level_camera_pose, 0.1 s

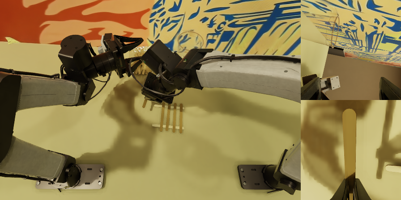R -5 526 265, -42 90 13, 86 44 -26, 8. L -31 407 362, 88 5 48, -5 -98 20, 64. Camera 587, 0 90 43, 100 -1 0
R499632316458590513586544474008 L492602341588505548495402520064

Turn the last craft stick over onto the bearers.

R499621320428568511561570463004 L496602338590506544496402521064
